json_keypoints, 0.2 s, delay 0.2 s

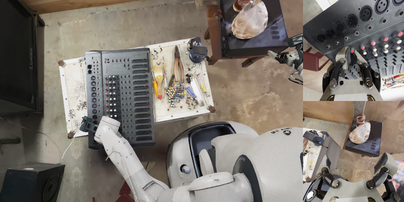R 457 -247 237, 82 11 -57, 14 -99 2, 126. L 275 582 49, 10 14 -98, 85 -53 1, 8. Camera 210 382 1275, 12 -3 -99, -21 -98 0
{"right": {"points": [358.8, -259.5, 305.6, 446.3, -174.4, 236.0, 467.0, -319.1, 238.6]}, "left": {"points": [263.8, 564.8, 167.4, 287.5, 574.7, 49.3, 263.4, 589.6, 49.1]}}

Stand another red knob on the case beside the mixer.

{"left": {"points": [264.5, 564.3, 174.3, 284.3, 576.4, 56.1, 267.3, 586.9, 56.0]}}
